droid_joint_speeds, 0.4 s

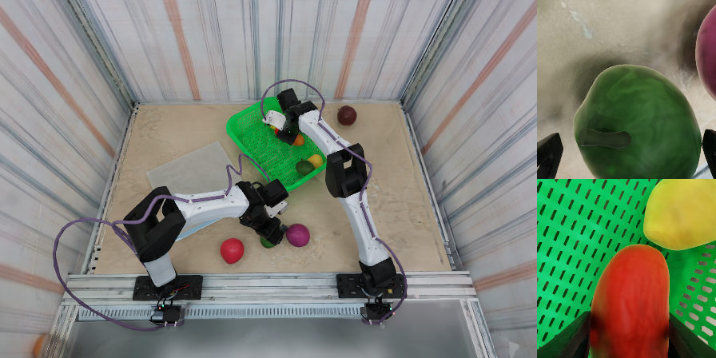R joints 24 148 136 -54 2 -41, 546 -67 43, 38 13 -92, 85 -45 29, 45. L joints -57 101 63 -44 10 -21, 160 6 40, -6 -21 -97, -59 -78 21, 94. Camera -165 3 956, 49 0 -87, -1 -100 0

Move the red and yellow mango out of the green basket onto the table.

[0.00, -0.41, -0.03, -0.15, 0.01, 0.02, 0.58, 0.01, -0.17, 0.16, -0.27, 0.00, 0.01, 0.00]
